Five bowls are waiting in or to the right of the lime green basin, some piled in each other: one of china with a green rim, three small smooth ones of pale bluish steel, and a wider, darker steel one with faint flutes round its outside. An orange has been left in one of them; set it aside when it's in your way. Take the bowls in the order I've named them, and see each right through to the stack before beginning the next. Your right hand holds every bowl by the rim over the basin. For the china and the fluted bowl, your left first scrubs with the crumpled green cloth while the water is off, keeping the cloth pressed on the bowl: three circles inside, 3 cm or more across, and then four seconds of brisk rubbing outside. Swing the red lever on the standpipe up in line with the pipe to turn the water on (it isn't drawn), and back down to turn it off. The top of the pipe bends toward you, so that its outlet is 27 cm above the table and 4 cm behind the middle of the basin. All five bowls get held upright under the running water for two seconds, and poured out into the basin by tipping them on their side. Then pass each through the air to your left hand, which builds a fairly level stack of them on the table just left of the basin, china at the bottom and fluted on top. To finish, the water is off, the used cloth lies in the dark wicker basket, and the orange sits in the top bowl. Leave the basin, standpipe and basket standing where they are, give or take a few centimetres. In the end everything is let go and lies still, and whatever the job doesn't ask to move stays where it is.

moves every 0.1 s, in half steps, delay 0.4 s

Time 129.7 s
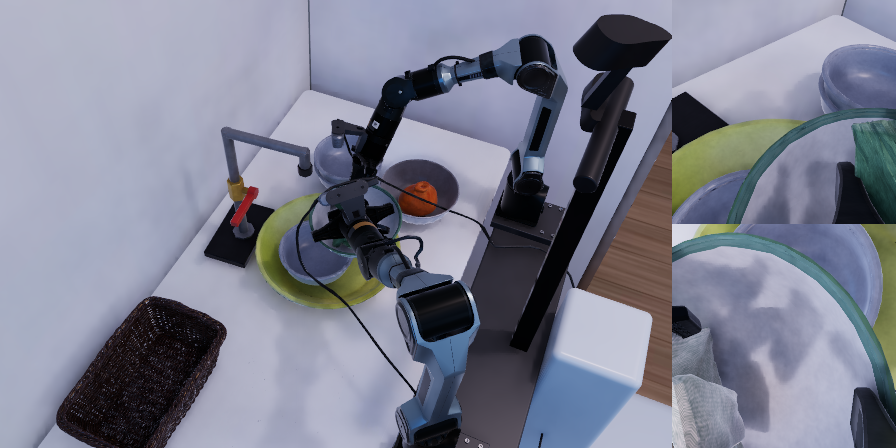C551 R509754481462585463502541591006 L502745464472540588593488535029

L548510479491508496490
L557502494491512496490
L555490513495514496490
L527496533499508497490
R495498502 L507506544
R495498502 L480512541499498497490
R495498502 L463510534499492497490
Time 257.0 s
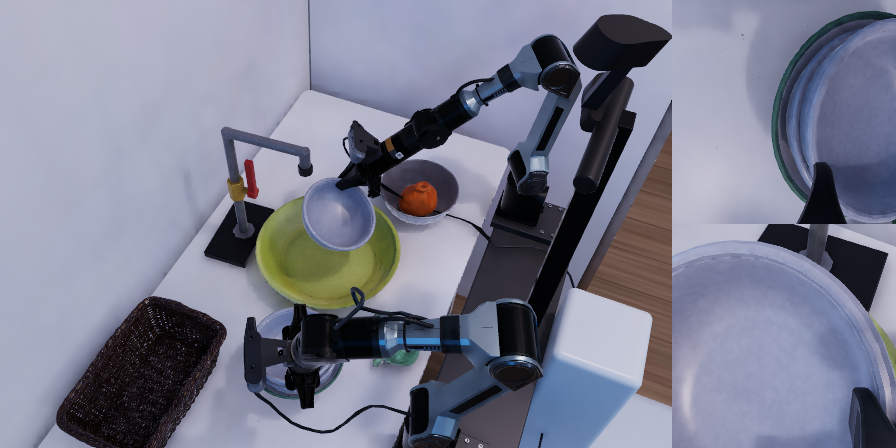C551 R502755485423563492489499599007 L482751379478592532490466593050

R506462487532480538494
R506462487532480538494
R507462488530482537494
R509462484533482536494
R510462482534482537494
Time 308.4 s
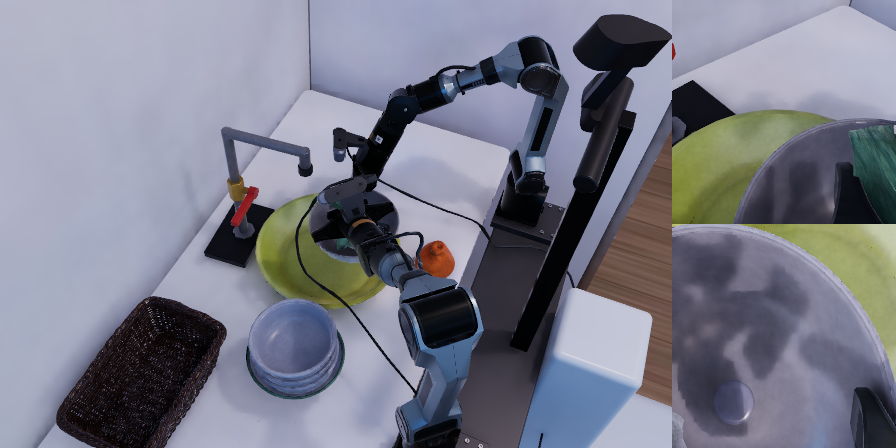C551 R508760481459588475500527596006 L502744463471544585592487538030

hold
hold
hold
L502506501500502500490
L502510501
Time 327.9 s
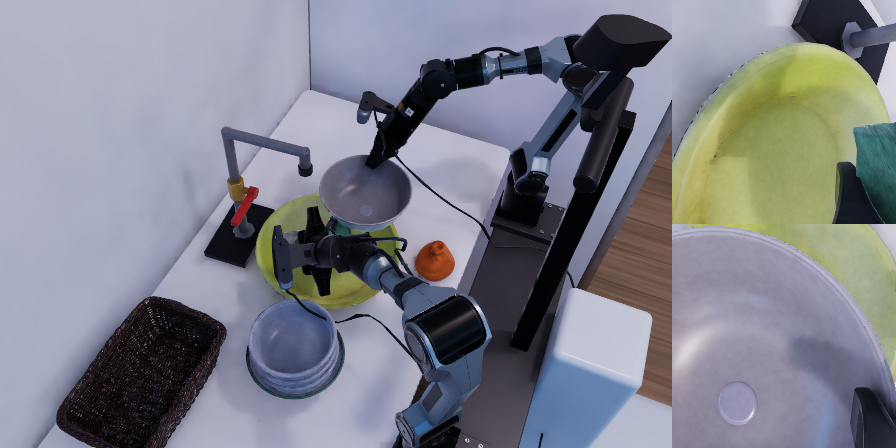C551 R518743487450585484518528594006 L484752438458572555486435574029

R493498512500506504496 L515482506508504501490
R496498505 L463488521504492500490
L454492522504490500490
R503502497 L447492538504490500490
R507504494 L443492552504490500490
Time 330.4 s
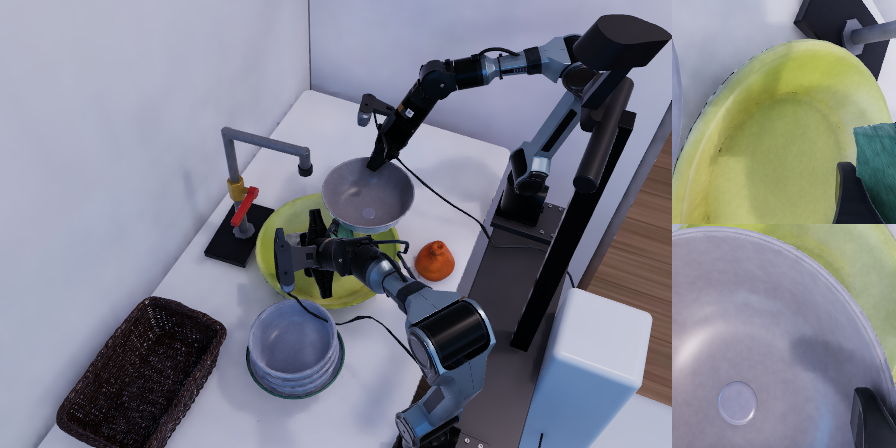C551 R519743486452586483516528595006 L485752437458572555486434574029

R494496508500504504496 L462488523506492501490
R496498505 L453488523504492500490
L447490538504490500490
R504502495 L443490552504490500490
R507502494 L449488552507490499490
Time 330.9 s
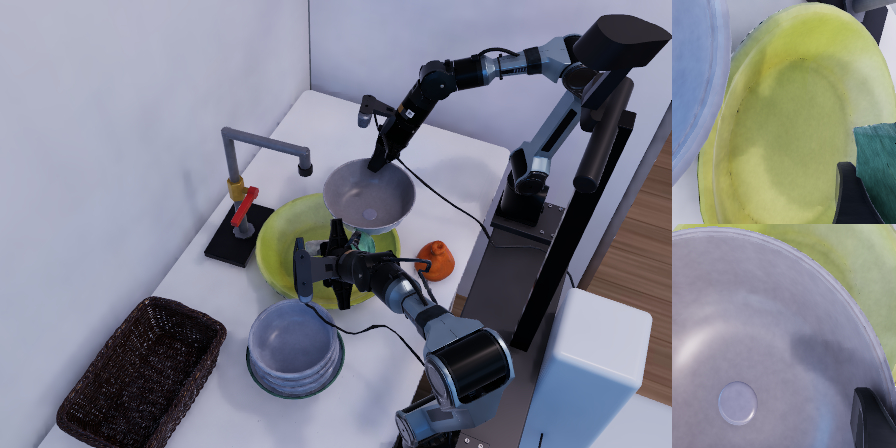C551 R518743487451586484518528594006 L492750433460571559490433574029

R507502490 L487484516508496501490
R506504492 L524478480512502503490
R508504492 L537478470510504502490
R504502500 L556478472510510502490
R501502507 L571480476508514501490
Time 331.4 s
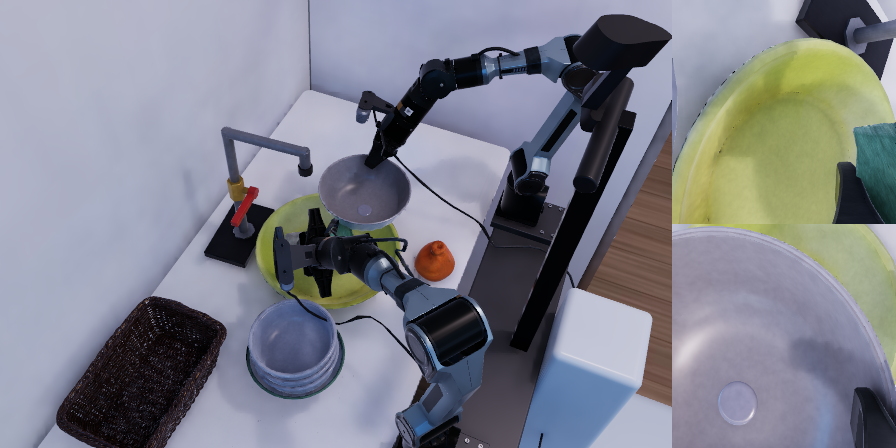C551 R517743488449585485519528594006 L483752439458573554486436575029

R499502508 L564484484508514501490
R497500507 L511486505506502501490
R496498505 L463488521506492501490
R496498505 L453488523506492501490
L447490538505490498490
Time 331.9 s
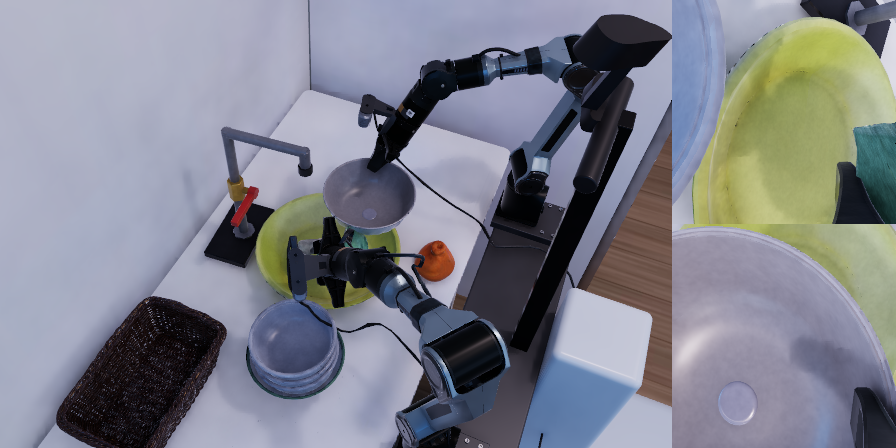C551 R519743486451586483515528595006 L491751433460571558489434574029

L442488554506490501490
L449488552507490499490
R502500490 L488484517509496499490
R502500490 L524480480510502502490
R503500493 L536480467510504502490
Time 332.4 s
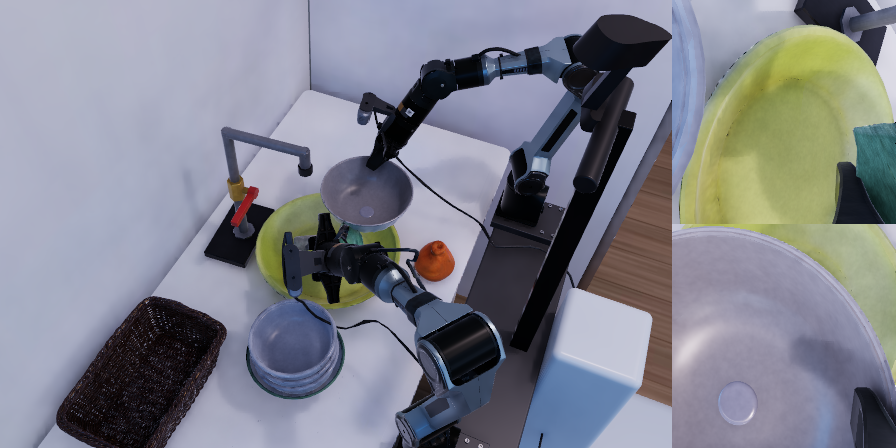C551 R518743488450585484519528594006 L487751436459571557488434574029

L538458453508504501490
R497498507 L533436442508504501490
R494498513499508502496 L534418430506504501490
R493498512501506503496 L531416422506502501490
R494498508 L519452441
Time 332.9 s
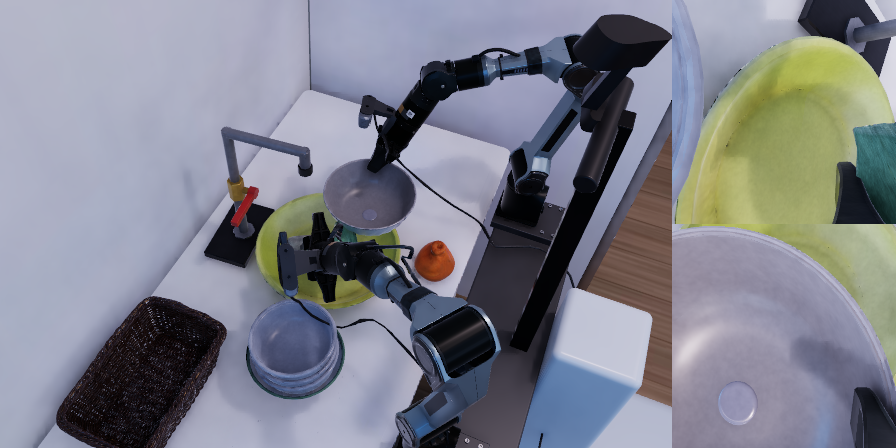C551 R519743485452586482514528595006 L486751434458572556486434574029

R498500506 L509480463
L503496484
L500500489
L499500491
L499498491
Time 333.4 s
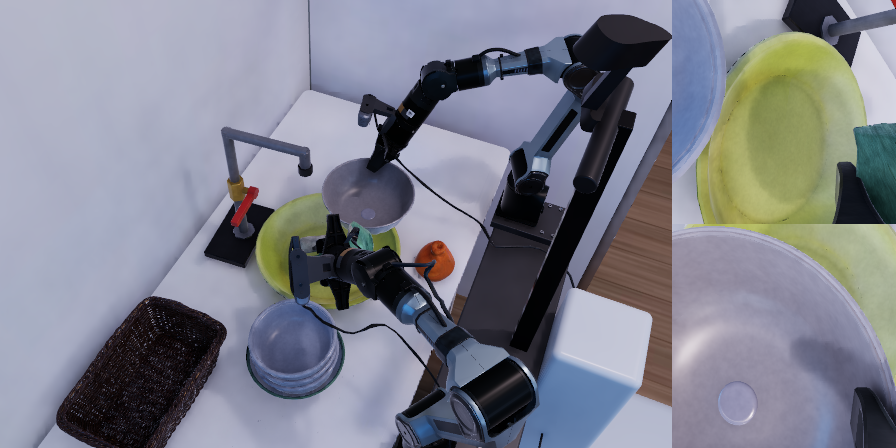C551 R518743486451585483517529594006 L492737424459568560489431571029

L499498491
L500500496
hold
hold
hold
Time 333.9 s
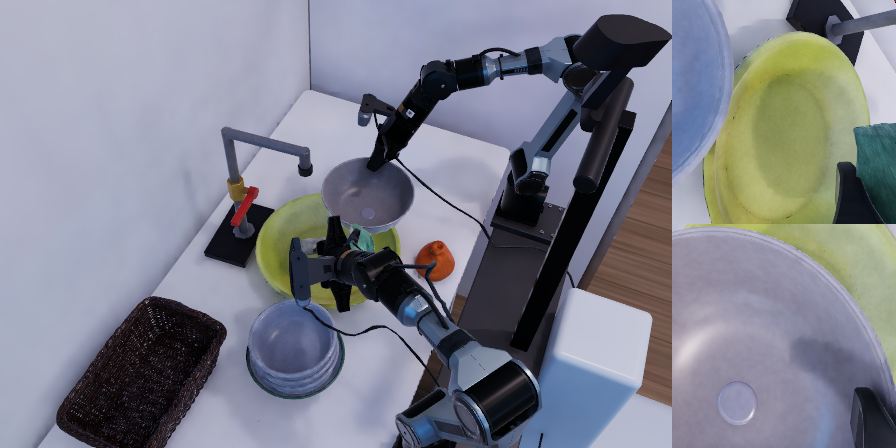C551 R518743487451585483517529594006 L492737423459569560489431572029

L486504492496494498490
L471508486493490497490
L448514473487484494490
L432522466482480492490
L430526466480480491490
R502504501498502499496 L428528465481480489490
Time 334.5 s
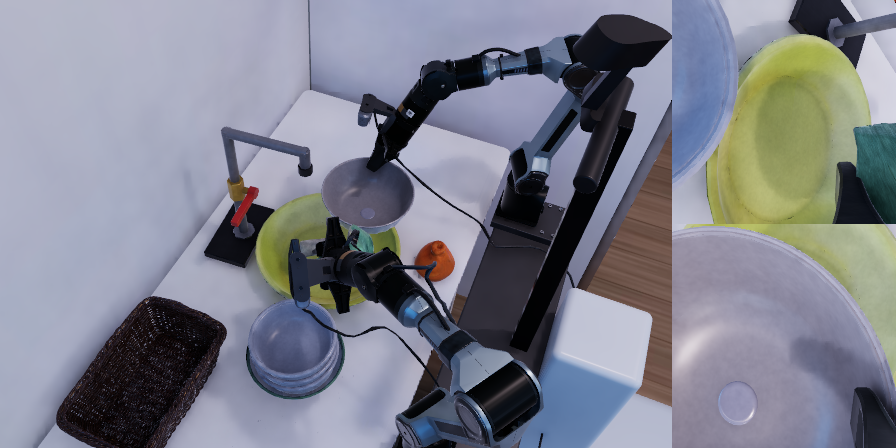C551 R518743487451585483517529594006 L491737422458569559487431572029

R501508503 L427528462480480487490
R502510505500504500496 L423528461480480487490
R503510503 L445524472485486489490
R506516507501506498496 L445524472487488490490
R507520509499508497496 L437526469486488487490
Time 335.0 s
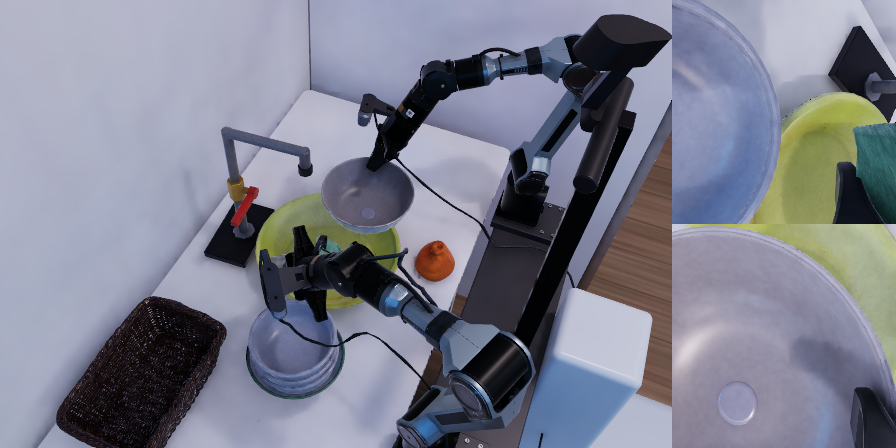C551 R518743487450585483518529594006 L478740415454577544474440576029

R509526510498510499496 L426528464484486487490
R507520509498508499496 L445524472488488488490
R507520509500508500496 L444524474488490488490
R506520511499508502496 L436526471488490488490
R509526515499510502496 L427528467487490486490
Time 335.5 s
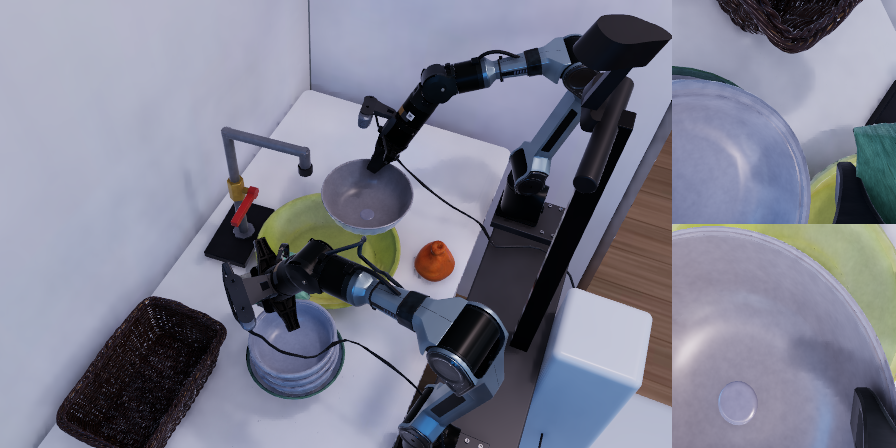C551 R519746488450586485521528594006 L464744408455584531461451578029

R508520512499508502496 L445524472489492489490
R506516511499508502496 L445526472491492490490
R504514511499508502496 L438526471491492490490
R506518511499510502496 L426528468492492488490
R508514508499508502496 L444526474493494491490
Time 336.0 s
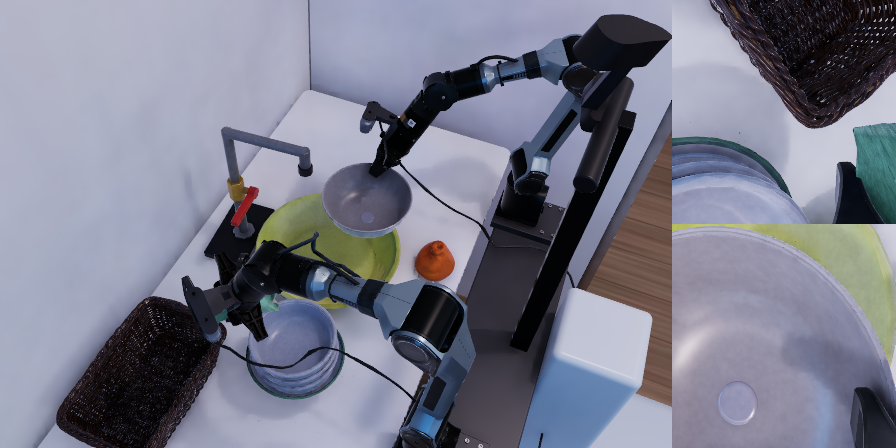C551 R520752491450586488526528593006 L450747402460589521451460578029

R506510507 L444526474493494491490
R505504504 L438526471493494491490
R503502503500504500496 L428528469493494491490
R503502503 L444526474495496491490
R502500501 L446528475497498492490
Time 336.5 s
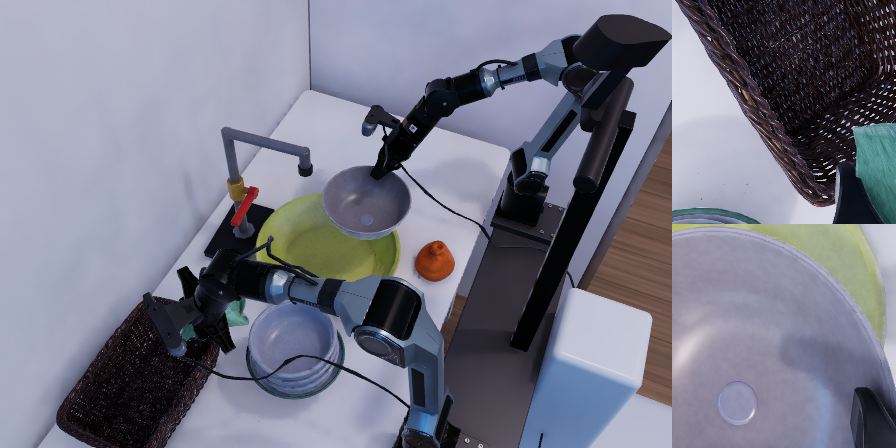C551 R521756492449586490530528591006 L437751396464592514445466576029

L439528474496498494490
L428530471496498494490
L447526475496496494490
L455542478495498491490
L459556480497498488490
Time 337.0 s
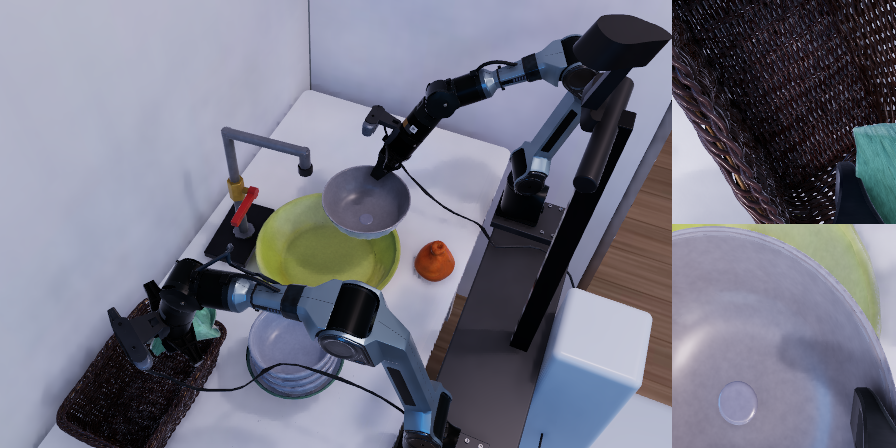C551 R521756493449586491532528590006 L424755391467594510441471576029

L463556484497500488490
L481570489496500483490
L494582493496498479490
L501580498496498479490
L504584500496498479490
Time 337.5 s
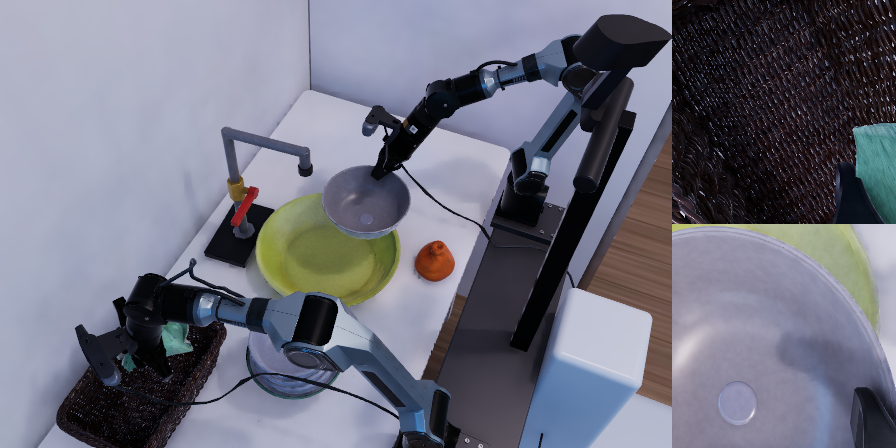C551 R521757493449586491533528590006 L412762386470595507439475575029

L506586501496498479490
L504570500496498483490
L507554499498498488490
L504532500498498495490
L503516499
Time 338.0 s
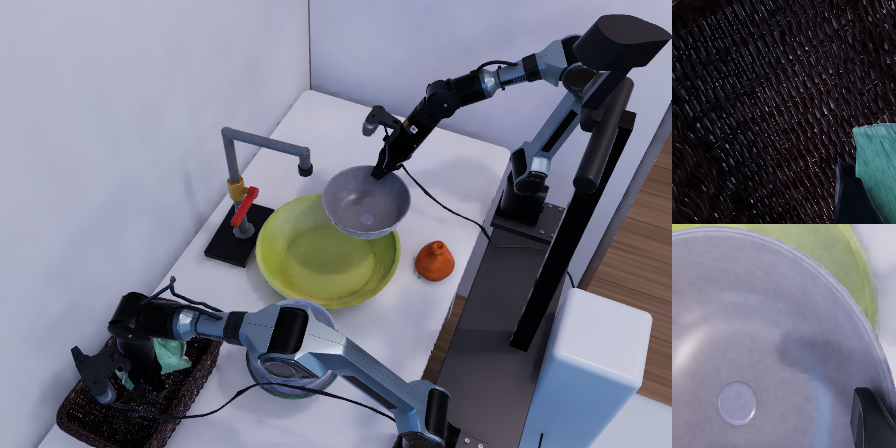C551 R522757493449586491533528590006 L410778385483598505436486576029

L503512499501498498530
L503512499499498497530
L503512499499500497524
L503512499499500497505
L503510499
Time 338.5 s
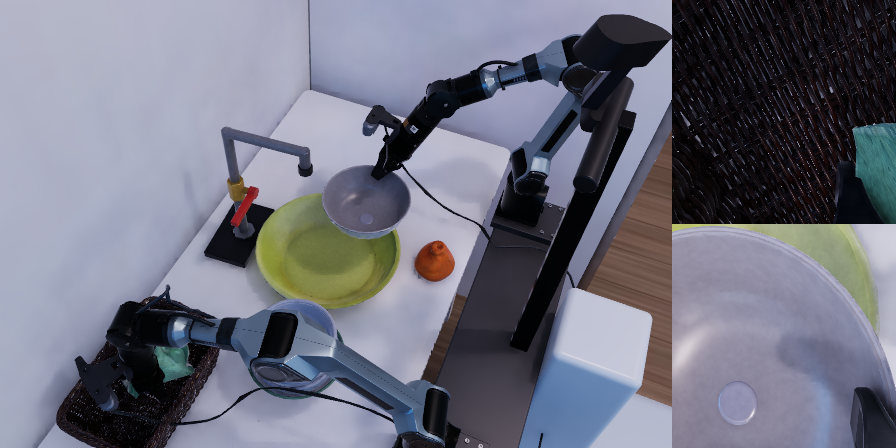C551 R522756493449586491533528590006 L411783385487599504436489576031

L502508501
L502504501
hold
hold
L501494498501498503500
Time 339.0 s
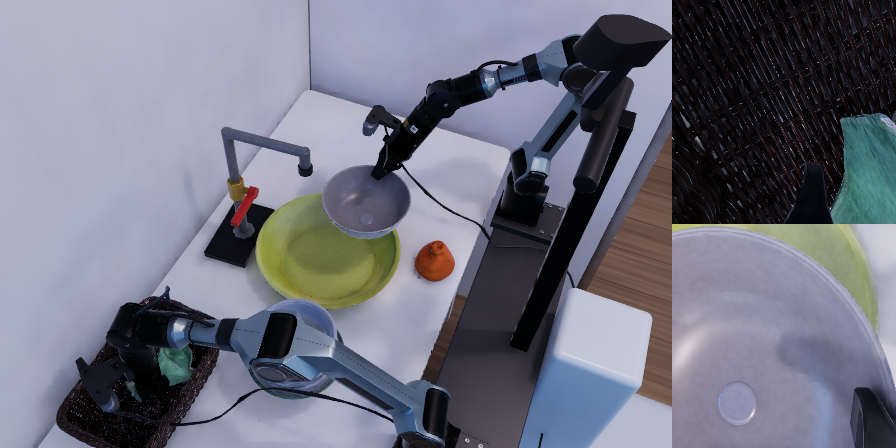C551 R522756493449586491533528590006 L411785385488599504436489576057

L500488500
L498456499502500510500
L493420501503500519500
L493422501503502519500
L493422501505502519500
L496432500504502517500
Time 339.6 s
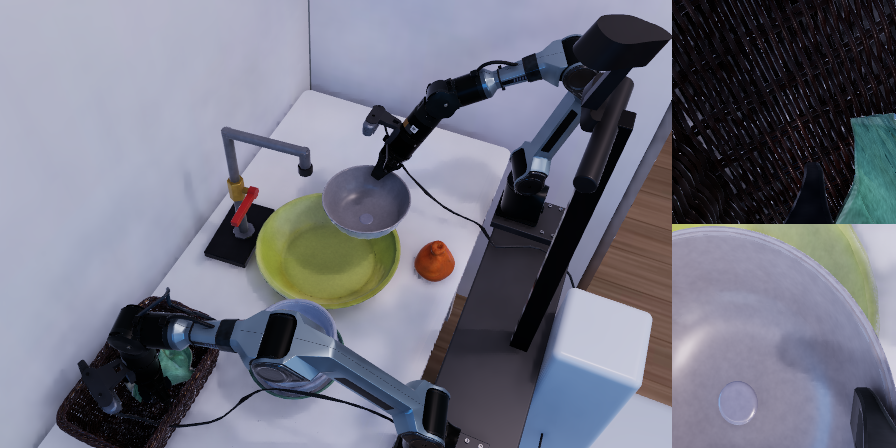C551 R522756493449586491533528590006 L412785385488599503435490575057

L497438501503502514500
L497442503503502514500
L497448501502502512500
L497458501502502510500
L497464501501502509500
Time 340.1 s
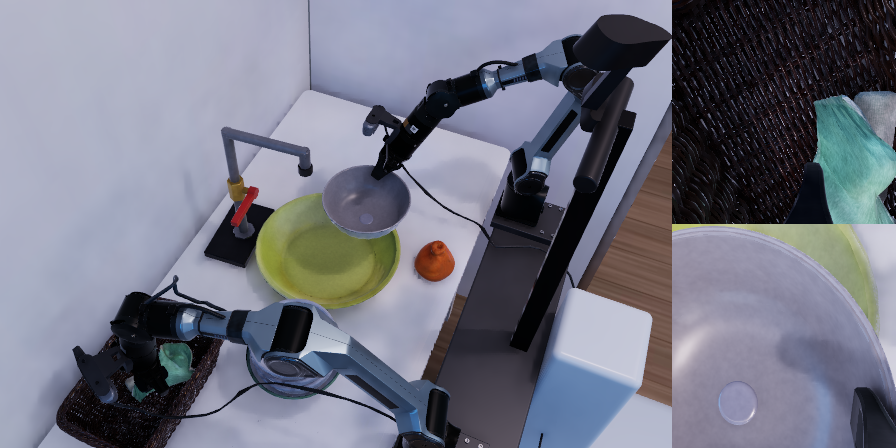C551 R522756493449586491533528590006 L411773385479598505436482575057

L497468501501502509500
L497468501501502509500
L497468501501502507500
L497468501501502507500
L498472499501502507500
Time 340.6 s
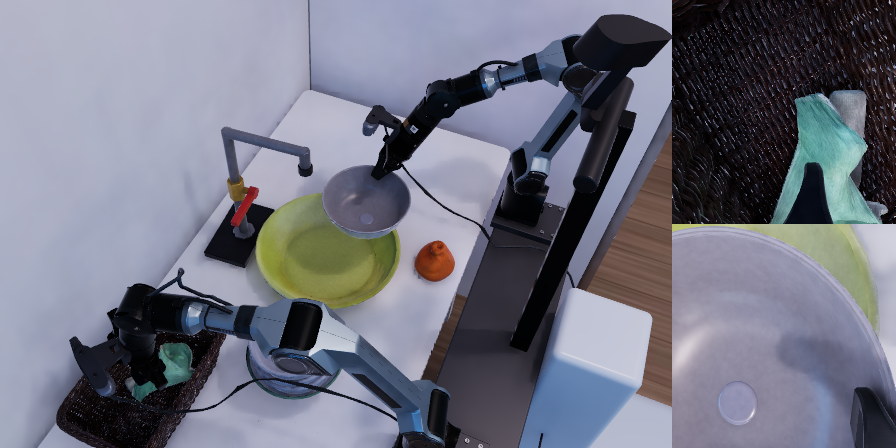C551 R522756493449586491533528590006 L410766385473596507438478575057

L498474499501502507500
L497478501
L497484501
L497486501
L499486502
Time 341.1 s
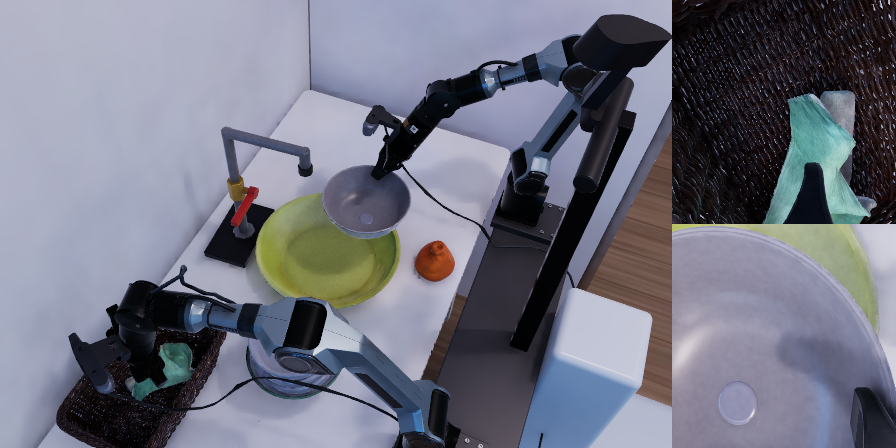C551 R522756493449586492533528590006 L410763385471595507438476575057

L499486502
L499488502
L497492501
L499496502
hold
hold
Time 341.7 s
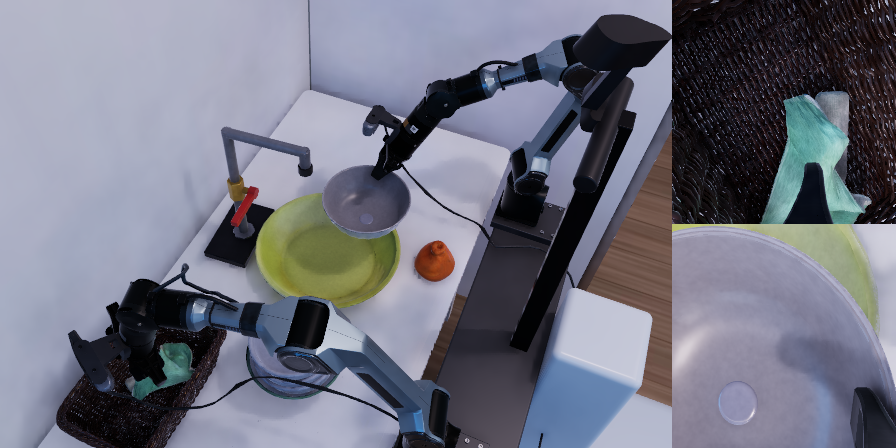C551 R522756493449586492533528590006 L410761385469595507439475575057

L506494511501504503460
L514490523501508507460
L527484544503518512460
L539478567506526518476
L535482565504524517492
L536482568505524519500
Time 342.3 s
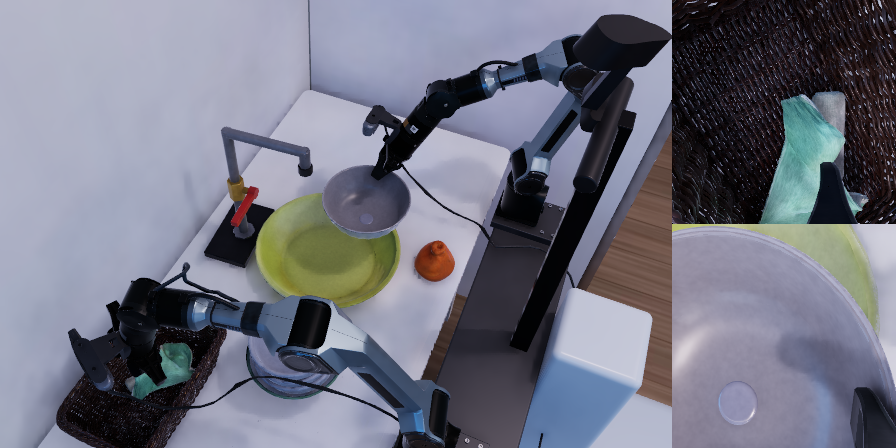C551 R522756493449586492533528590006 L411760385468594508440474576034

L539482571504526521500
L539484567505526519500
L541482572506526522500
L542482575507528525500
L539486567506524522500
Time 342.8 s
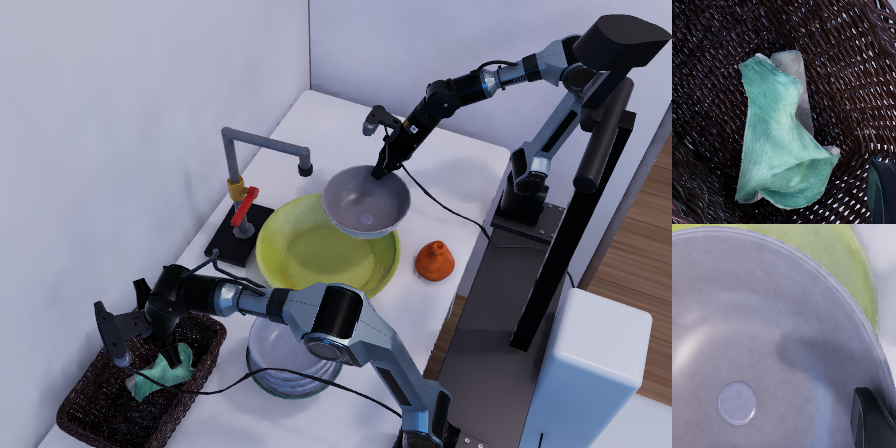C551 R522756493449586492533528590006 L418756396459589517457465583000

L539486571506526522500
L545488574505526524500
L541490567506524522500
L542490570507524525500
L543490573507526525500
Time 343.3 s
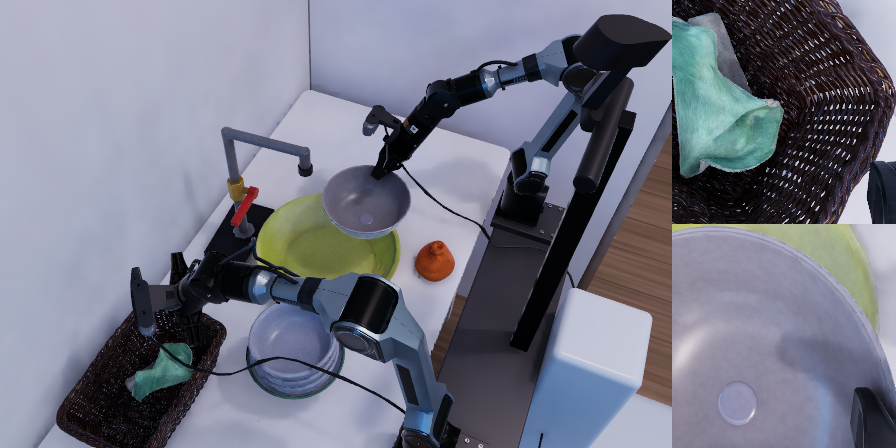C551 R522756493449586492533528590006 L426753408450582527476457587000

L542492570506524522500
L543492573505524524500
L546494574507524525500
L544494569507524525500
L545496572504524526500
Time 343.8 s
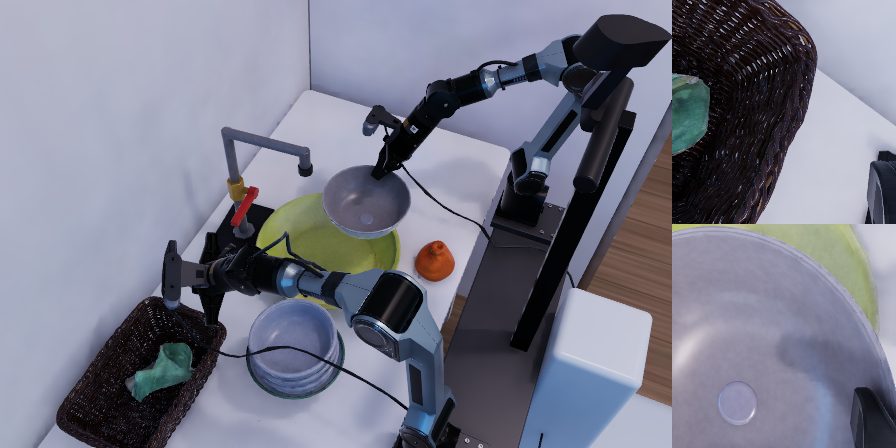C551 R522756493449586492533528590006 L434751421444573539499452587000

L546496574506524527500
L546498574507522525500
L548500575507524525500
L549504578504524526500
L550510576504522526500
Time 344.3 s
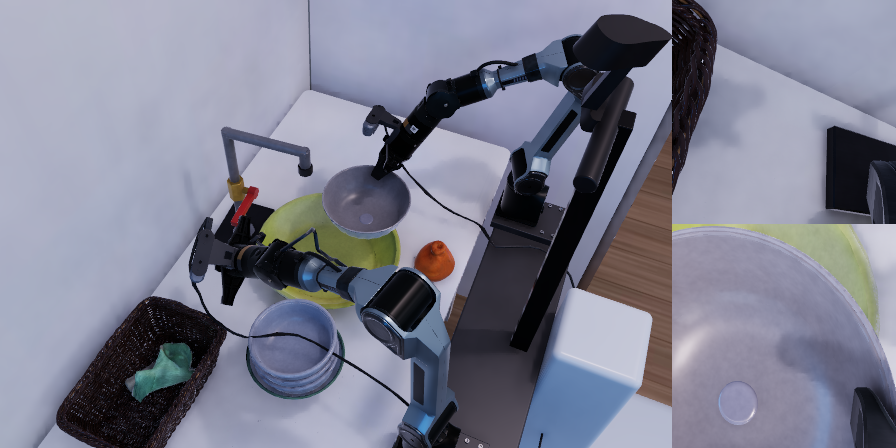C551 R522756493449586492533528590006 L443750435440561552521449584000

L541536572503518523500
L533556566502516520500
L520552545501510513500
L501558538499508508500
L486566538498506504500
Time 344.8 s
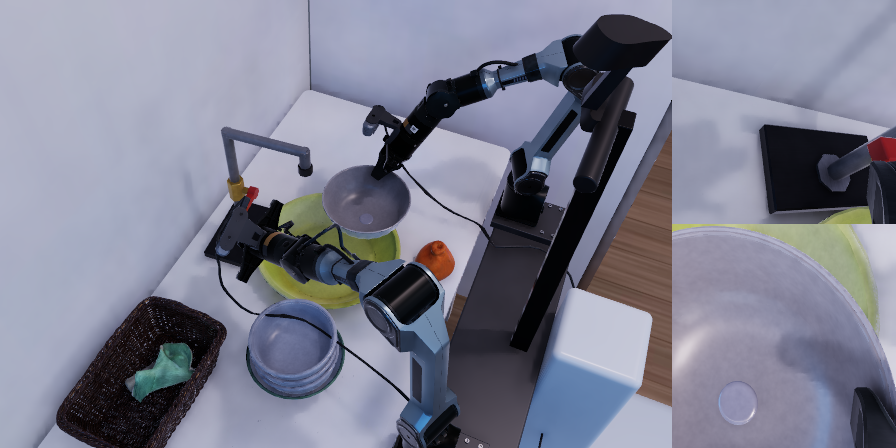C551 R522756493449586492533528590006 L453749450440547564543451576000

L487554531
L476538540
L464524548
L461508544504500502500
L468500534504502500500
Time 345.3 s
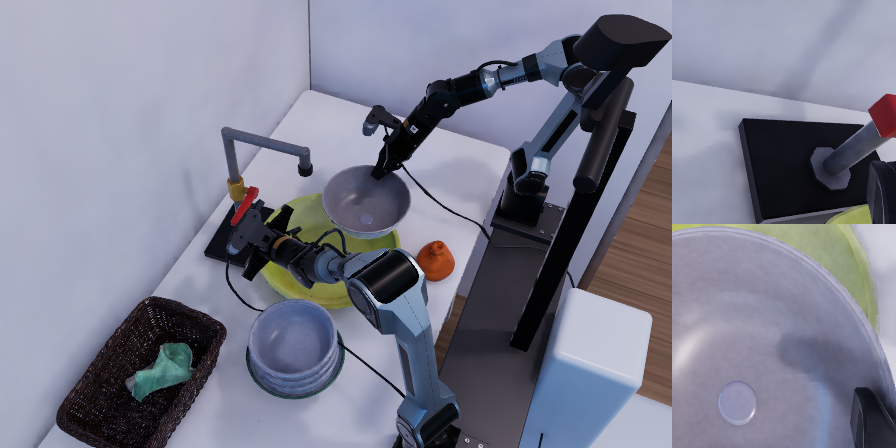C551 R522756493449586492533528590006 L454762459440543567550454574000

L482480516512502497500
L488462503519502495500
L490438502531504494500
L490418502542504494500
L493402512549506493500
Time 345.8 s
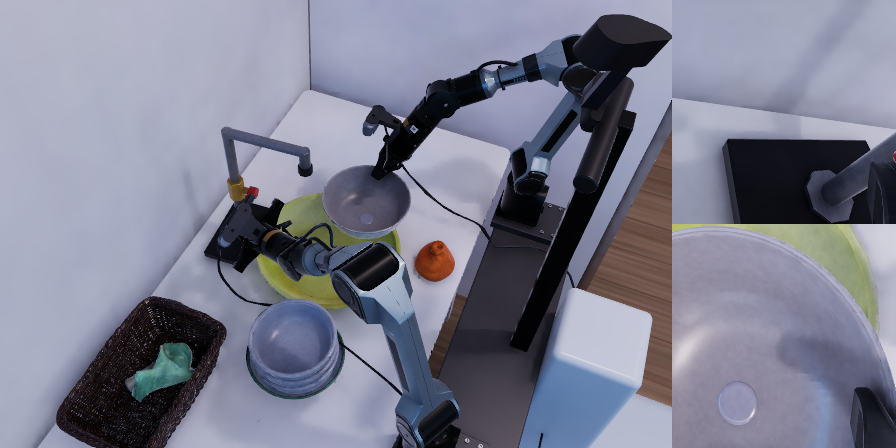C551 R522756493449586492533528590006 L449763466441541569551453572000

L496396520553506494500
L500400526553508492500
L504406532553510492500
L508414538552514490500
L512426542553516488500
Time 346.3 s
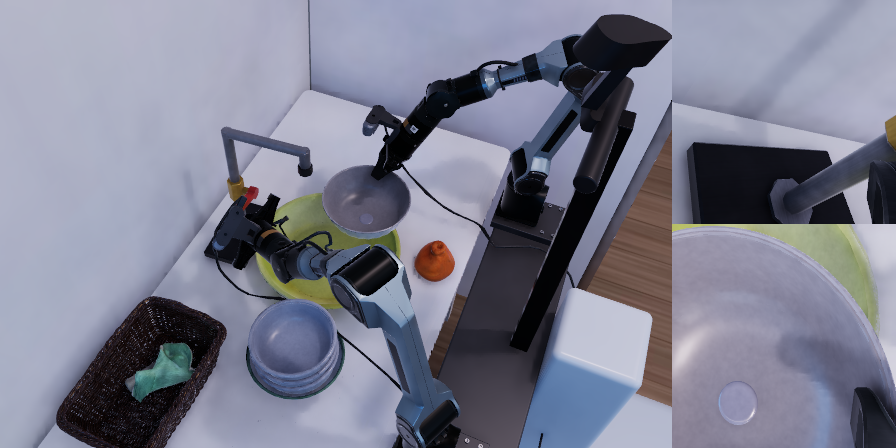C551 R522756493449586492533528590006 L449755467446532578547434559000

L514446543547516487500
L520460544540518489500
L523464543534516491500
L521470533523514497500
L522476531515512500500
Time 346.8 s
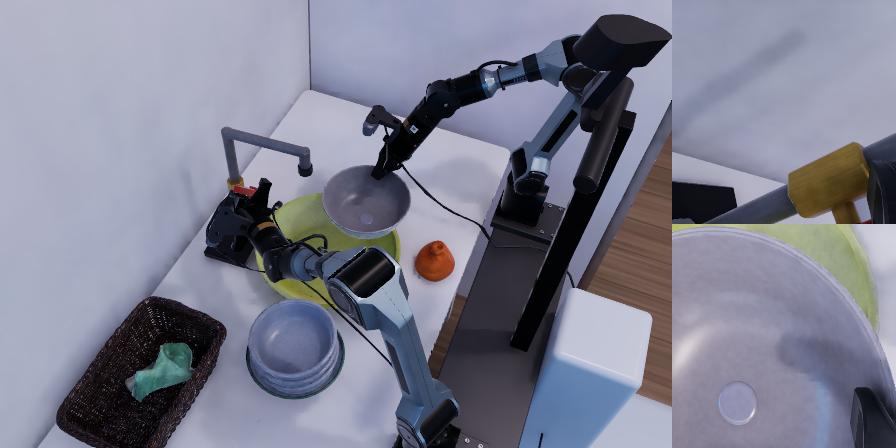C551 R522756493449586492533528590006 L448744471450513586541416536000

L525478533513510501500
L527480533513510501500
L530482537513510501500
L530484537511510500500
L529486534508510501500
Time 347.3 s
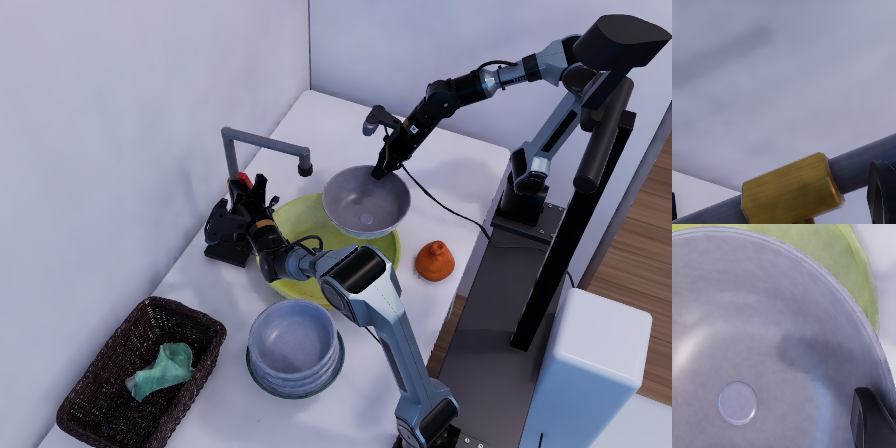C551 R522756493449586492533528590006 L448741475454502589536409521000

L529490530506508502500
L526490526504508502500
L525492524504508502500
L525492524504508502500
L525494524504508502500
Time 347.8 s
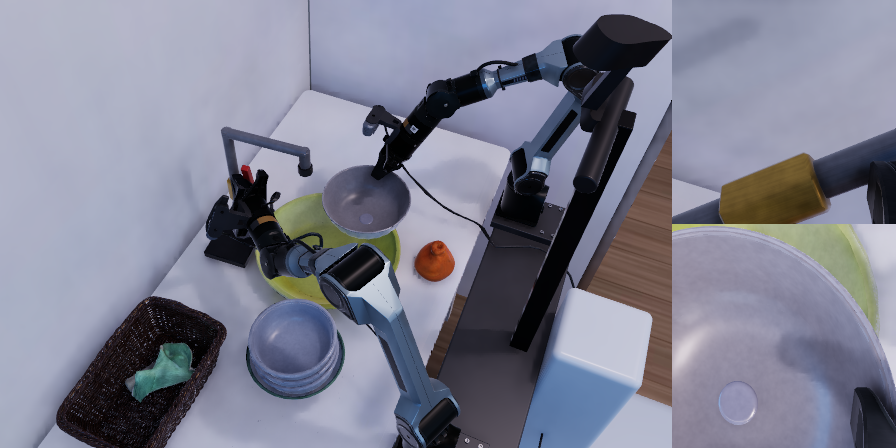C551 R522756493449586492533528590006 L449740477455499589536408517000

L525494522504508502500
L523494518503508503500
L516496513501506503500
L511500509
L509500508
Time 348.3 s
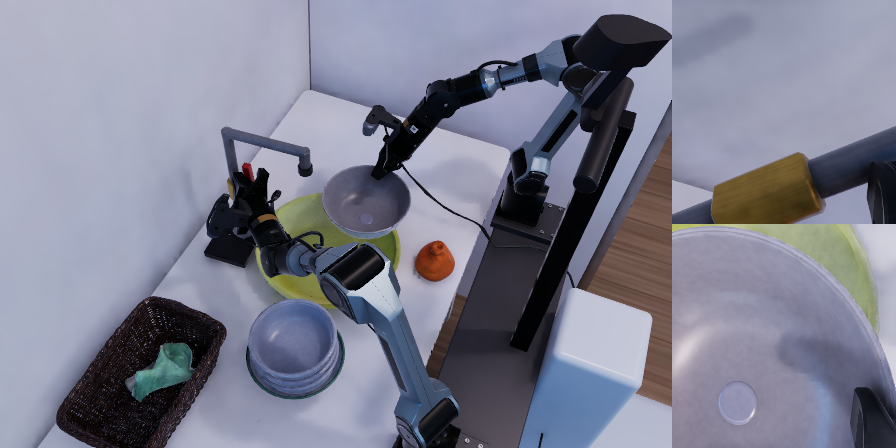C551 R522756493449586492533528590006 L450739478456498590536408516000

L511500494
L514500482
L520500454
L524502430
L515502430
L509502419
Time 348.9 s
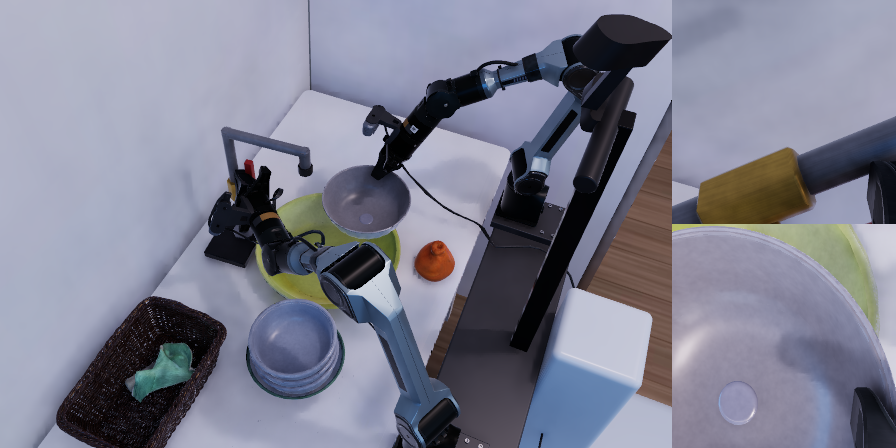C551 R522756493449586492533528590006 L451739479457497590536408514000

L507504407498492499500
L512504401496492498500
R487502499500502500496 L517504400490488498540
R472506499501504498496 L520502402483486499540
R472506499 L511504424482486501539
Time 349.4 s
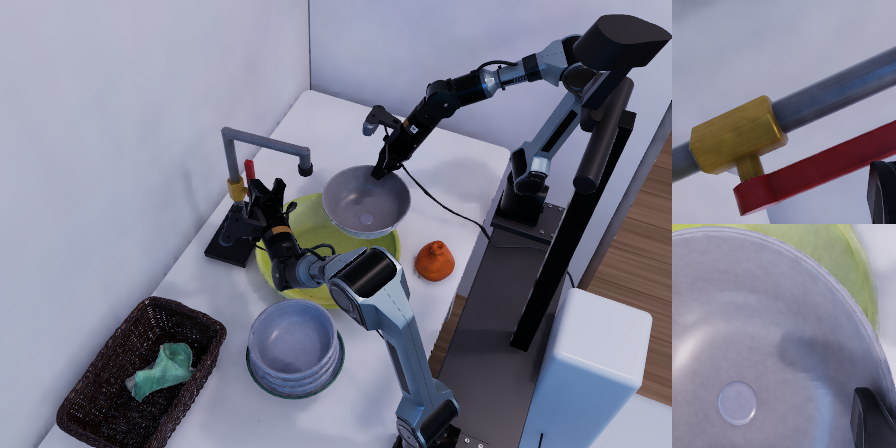C551 R522756493449586492533528590006 L460737468462496592538408511000

R450510496500510500496 L503510436476482501519
R429514493500514500496 L501514442470480498506
R416518492500516500496 L501516442467478497500
R411520490501516503496 L506516440463478495500
R411522490500518504496 L512516438459478493500
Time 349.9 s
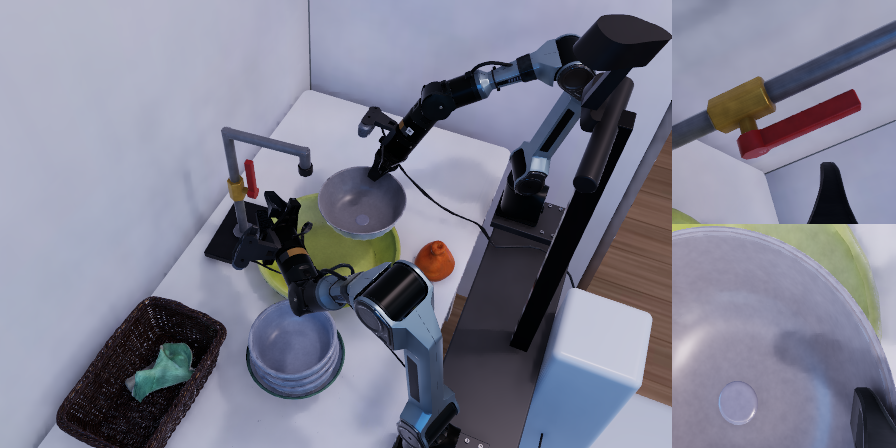C551 R519758493450586493535528590006 L466735455459499591538409516046

R426518490500514504496 L509518443462480492500
R445512492500510504496 L517518440459480489500
R459506493501506503496 L526518435454480487500
R474502495 L536518431449484482500
R482500497 L540514432448488480500
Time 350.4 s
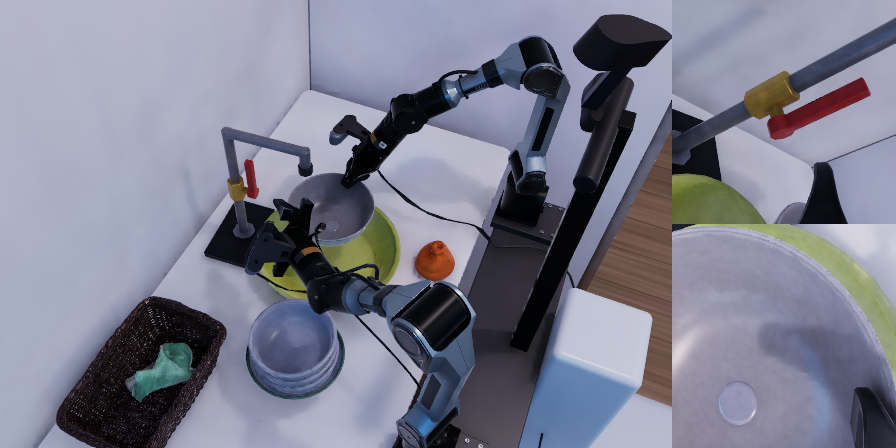C551 R504762492450587499545527585006 L471733447451517586537415538049

R490500498 L543512440449492476500
R491500496 L548510444448496473500
R493498497 L551512452450500470500
R493498497 L552512455452504471500
R494498499 L551512461452506469500
